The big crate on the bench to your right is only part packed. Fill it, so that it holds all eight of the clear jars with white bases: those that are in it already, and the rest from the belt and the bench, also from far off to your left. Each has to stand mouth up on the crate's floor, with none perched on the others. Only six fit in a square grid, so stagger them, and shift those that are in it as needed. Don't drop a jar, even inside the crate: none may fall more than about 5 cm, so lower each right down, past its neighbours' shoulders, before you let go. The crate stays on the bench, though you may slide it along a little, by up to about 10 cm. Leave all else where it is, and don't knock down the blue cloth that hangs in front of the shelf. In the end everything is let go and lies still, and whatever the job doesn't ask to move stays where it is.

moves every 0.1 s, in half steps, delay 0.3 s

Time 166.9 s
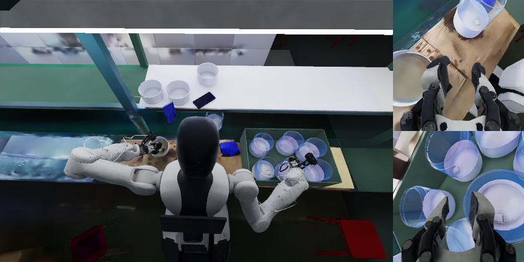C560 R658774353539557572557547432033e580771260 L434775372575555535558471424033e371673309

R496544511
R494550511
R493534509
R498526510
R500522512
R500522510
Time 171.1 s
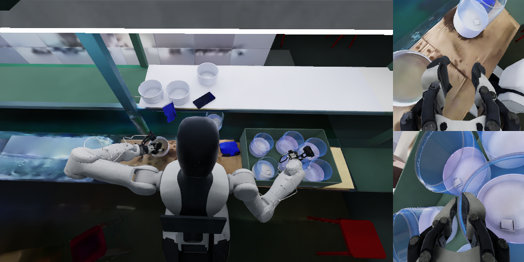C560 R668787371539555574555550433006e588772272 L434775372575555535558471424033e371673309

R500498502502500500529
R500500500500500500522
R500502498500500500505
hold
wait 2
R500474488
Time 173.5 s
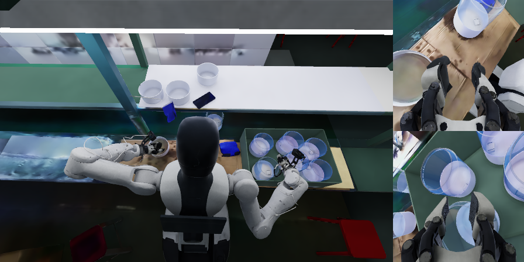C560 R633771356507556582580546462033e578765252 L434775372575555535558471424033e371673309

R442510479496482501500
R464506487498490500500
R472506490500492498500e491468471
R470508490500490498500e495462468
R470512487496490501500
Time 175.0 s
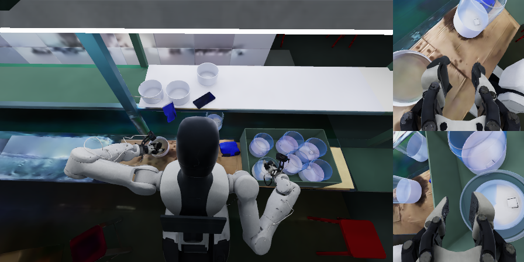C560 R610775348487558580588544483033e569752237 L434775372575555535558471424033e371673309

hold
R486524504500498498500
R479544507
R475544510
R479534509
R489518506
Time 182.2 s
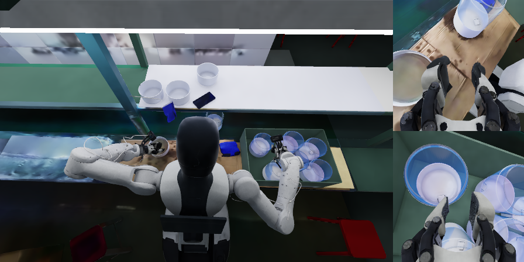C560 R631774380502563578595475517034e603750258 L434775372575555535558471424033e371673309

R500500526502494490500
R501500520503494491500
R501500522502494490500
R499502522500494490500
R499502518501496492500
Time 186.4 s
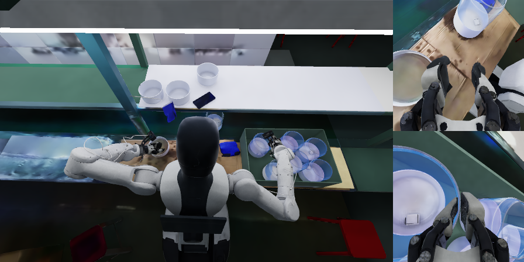C560 R633786397505558581583452529004e610748269 L434775372575555535558471424033e371673309

R472500438502492498497
R475504443500492498497
R480502448500494498497
R483500454502496498497
R484502460502496498497
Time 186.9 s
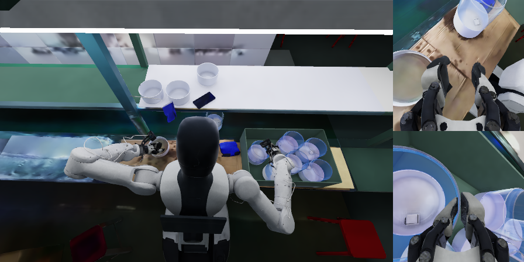C560 R625787381499558582579450536004e601748255 L434775372575555535558471424033e371673309

R487502468
R490500475500496500497
R493500483
R496500486
R496502486e498482486
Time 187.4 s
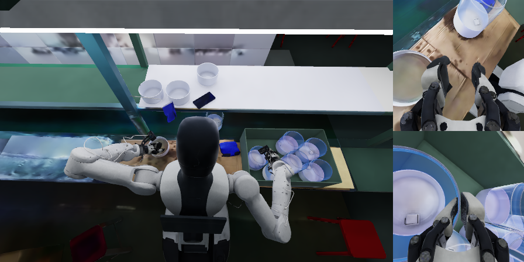C560 R621787372496557582577450539004e594747247 L434775372575555535558471424033e371673309

R494504487500498498497e498480486
R496506486
R494504487
R496504490
R497502494
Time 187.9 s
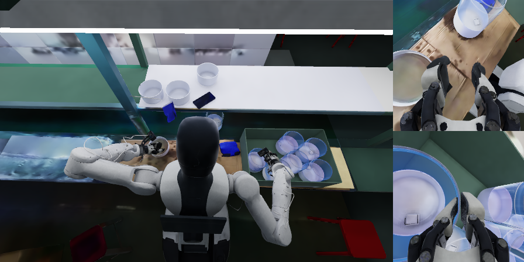C560 R620788369495557582576449540004e593744244 L434775372575555535558471424033e371673309

hold
hold
hold
hold
R500500500502498500531
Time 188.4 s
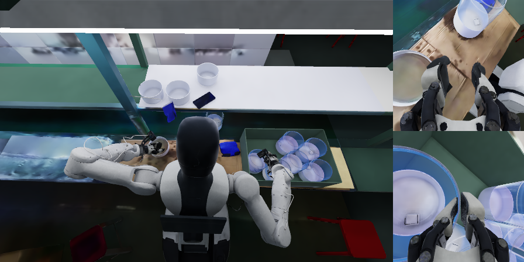C560 R619788368495557582576449540004e592744243 L434775372575555535558471424033e371673309

R500500500502498500531
R504502497498500500524
R504502497498500500506
hold
hold
hold
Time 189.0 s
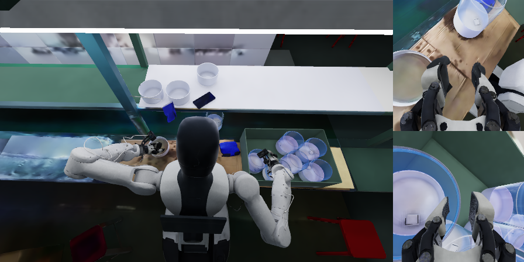C560 R619788368495557582576449540033e592744243 L434775372575555535558471424033e371673309

R495474491
R491446479
R477434481499498504500
R464438487495494509500
R446460504494488513500e528452500
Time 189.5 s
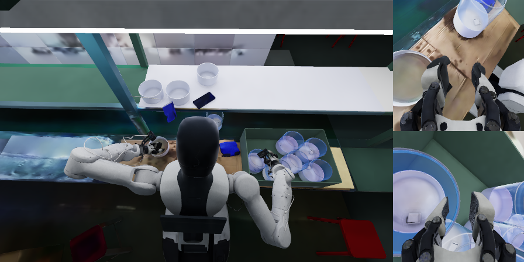C560 R618783366494557582576449541033e592741242 L434775372575555535558471424033e371673309

R436480516492486515500e542454510
R439496513490486514500
R440498515492488513500
R434500518490488516500
R436502518492488513500
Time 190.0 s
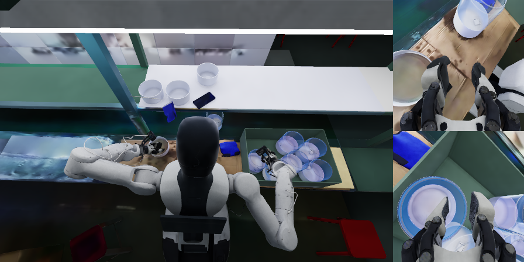C560 R606775366481559578578460549033e595734241 L434775372575555535558471424033e371673309

R436504518492488513500
R430504519490488516500
R434504518492488513500e530508534
R434504516492488511500e528510536
R428500519490488514500
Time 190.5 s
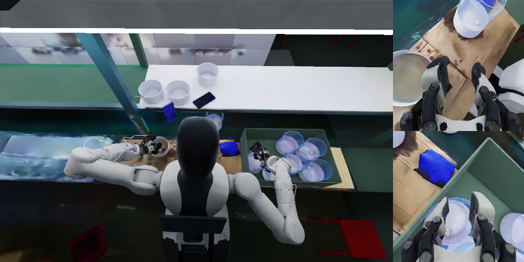C560 R589775371464562570577476560033e604731248 L434775372575555535558471424033e371673309

R432500517492488511500
R433502514492488511500
R429500513488488514500
R435500512490488512500
R435500512489490510500
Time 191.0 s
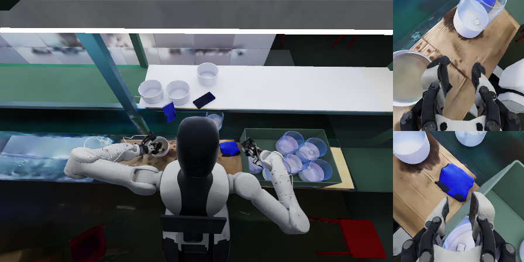C560 R574776375453562562573488568033e611730257 L434775372575555535558471424033e371673309

R431500511487490510500
R432498508489490510500e525496557
R432496506489490508500e521496557
R428494507489490510500
R434494504491490507500
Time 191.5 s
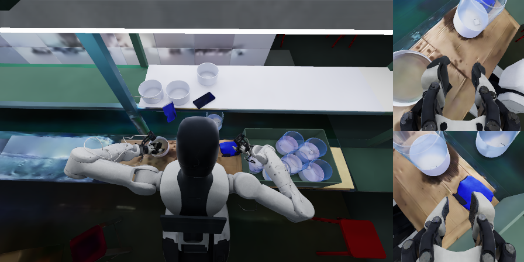C560 R556776378440563550566504575033e620727273 L434775372575555535558471424033e371673309

R434496502491492507500
R427494501489492508500
R433494496489492506500
R435496496491492505500
R429494497489492506500
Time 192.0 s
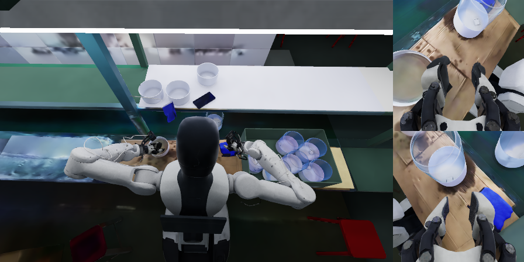C560 R539774379432562540561516578033e624723288 L434775372575555535558471424033e371673309

R432496494489492506500
R435498496491492505500
R432502494488494504500
R436502494488494504500
R434502494490494504500
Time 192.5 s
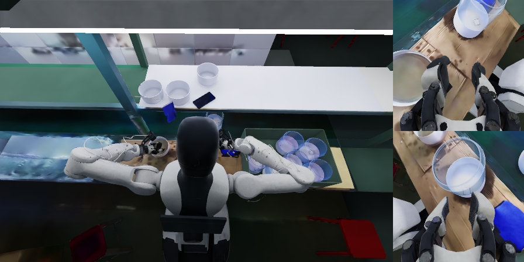C560 R522773379427561530555527579033e624715307 L434775372575555535558471424033e371673309

R435506496490494504500
R438506493490492504500
R465504495494496501500
R471506498496498501500
R469508499494498503500
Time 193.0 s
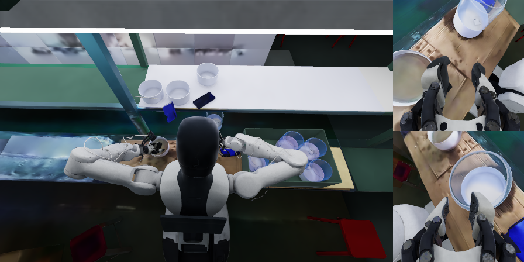C560 R507773377423561521550535579033e619709324 L434775372575555535558471424033e371673309

R471510498494498503500
R478508499e482490529
R482506499496498501500e484488525
R486506498
R488504502
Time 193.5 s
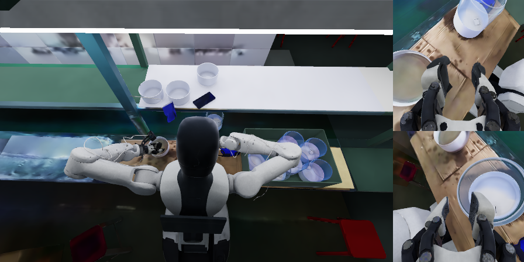C560 R499775377422560517548540578033e615708333 L434775372575555535558471424033e371673309

R486504500498500500500
R486504500496500501500
R488504500
R494502501
hold
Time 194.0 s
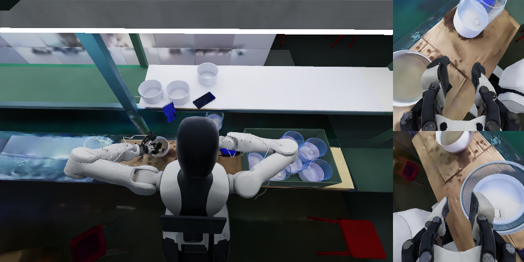C560 R495776376421560514546542578033e612706337 L434775372575555535558471424033e371673309

hold
hold
R488522500
R479540497502500502500
R480548491
R485540492
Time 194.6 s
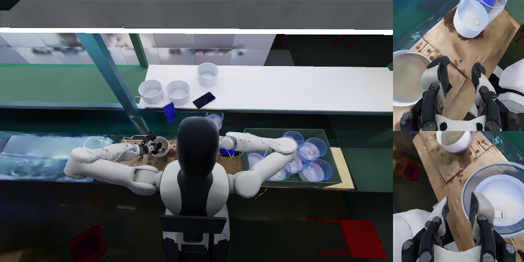C560 R494777377421560515547542578033e610707339 L434775372575555535558471424033e371673309

R489532496e476490526
R491526495e475484524
R495522497
R496516499
R496516499
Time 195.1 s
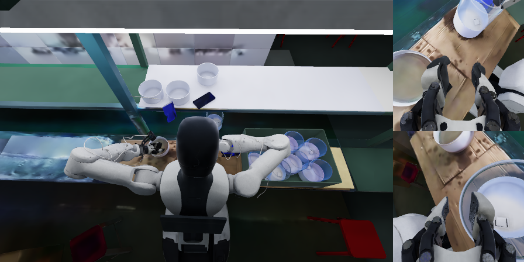C560 R490786376421559515546542578033e605709346 L434775372575555535558471424033e371673309

R495516497e482488515
R497516496e480484517
R498514498
R500508500
hold
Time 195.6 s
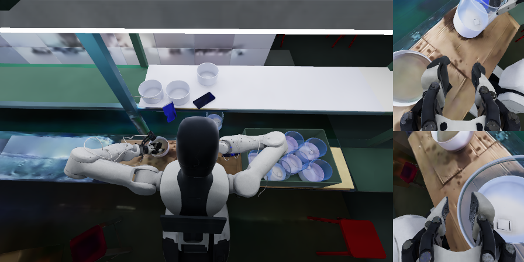C560 R488790375421559515546542578033e602707349 L434775372575555535558471424033e371673309

hold
hold
R500500498502500500466
R500500498502500500466
R500500498500500500479
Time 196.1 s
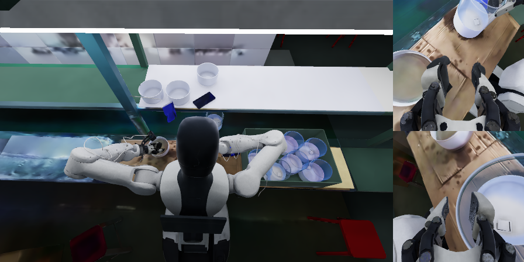C560 R488791375421559515546542578033e600707350 L434775372575555535558471424033e371673309

R502502502500500498492
R502502502500500498492
R502502502500500500492
R502490502
R500476502
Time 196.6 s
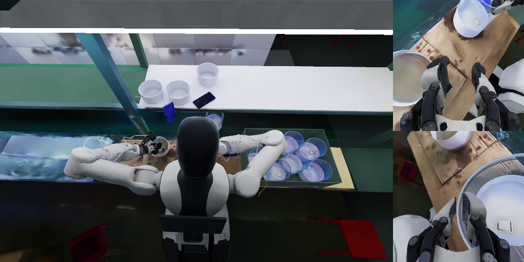C560 R488791375421559515546542578009e601706350 L434775372575555535558471424033e371673309

R525444516500512498492
R545414531500524500493
R561402541500530502493
R565406541500528502493
R569412540502526500493
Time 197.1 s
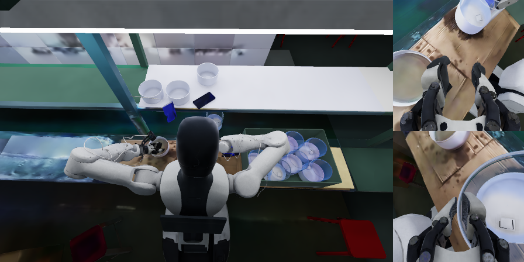C560 R492785377423561518552542574008e604704345 L434775372575555535558471424033e371673309

R569416540502526500493
R566420536502524500493
R566424534502522500493
R565426530502522502493
R567426530504524501493
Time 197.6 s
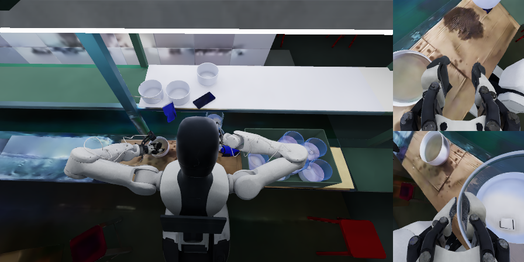C560 R510766386431563535569543559008e617700325 L434775372575555535558471424033e371673309

R569428526504524501493
R570428523504524501493
R574432521504526501493
R576436519504528501493
R573444515504526501493
